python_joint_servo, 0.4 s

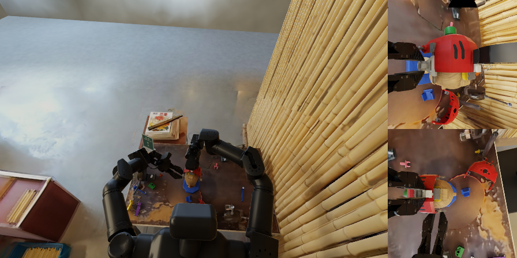R joints -103 -16 108 -71 -12 -24 82, 490 9 222, 0 0 -100, 21 98 0, 17. L joints 90 149 43 -55 75 -29 -61, 488 84 104, -16 -77 -62, -98 20 0, 23. Camera -99 -3 1261, 66 1 -75, 5 -100 2
right.servo_j([-1.799, -0.282, 1.880, -1.234, -0.209, -0.411, 1.424])
right.gripper.move(0.017)
left.servo_j([1.578, 2.593, 0.758, -0.967, 1.307, -0.501, -1.059])
left.gripper.move(0.023)

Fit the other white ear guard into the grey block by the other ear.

right.servo_j([-1.801, -0.288, 1.879, -1.247, -0.209, -0.408, 1.422])
right.gripper.move(0.000)
left.servo_j([1.595, 2.612, 0.770, -0.923, 1.321, -0.502, -1.084])
left.gripper.move(0.000)
